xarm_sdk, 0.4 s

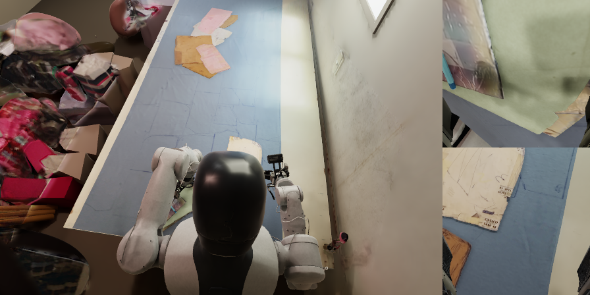R 462 -240 173, 83 12 -55, 17 -99 3, 120. L 376 231 27, -28 26 -92, 69 -62 -38, 120. Camera -111 -5 1241, 54 3 -84, 4 -100 0
right.set_servo_cartesian([462.2, -240.4, 173.3, 176.6, -56.7, 12.4])
right.set_gripper_position(850)
left.set_servo_cartesian([375.7, 230.9, 27.2, -157.5, 0.1, 48.0])
left.set_gripper_position(850)

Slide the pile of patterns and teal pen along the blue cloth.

left.set_servo_cartesian([354.0, 233.7, 28.2, -157.0, 0.0, 43.7])
